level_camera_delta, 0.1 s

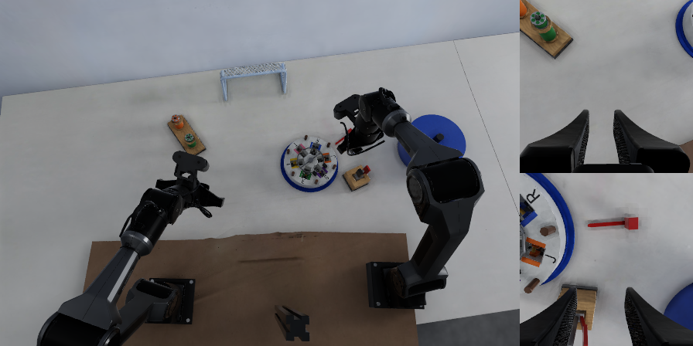R 265 901 394, 3 100 2, 85 -3 53, 43. L -162 858 257, 14 90 42, 95 0 -30, 24. Camera 991, -1 95 33, 100 1 0

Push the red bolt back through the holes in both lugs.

R500505529499496502490 L481497497499492501500
